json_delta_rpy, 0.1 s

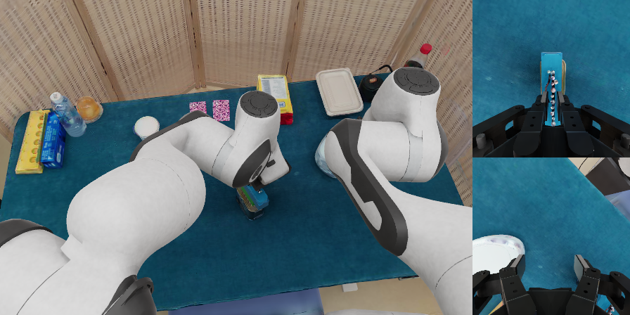R 363 -289 289, 0 0 -100, -69 73 0, 62. L 403 -52 197, 0 0 -100, -44 90 0, 11. Camera 10 15 1072, 46 -3 -89, -8 -100 -1

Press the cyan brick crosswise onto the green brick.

{"right": {"rotation": {"roll": 0.0, "pitch": 0.0, "yaw": -0.1}}, "left": {"position": {"x": 0.7, "y": -0.3, "z": -3.1}, "grip": 0.00}}
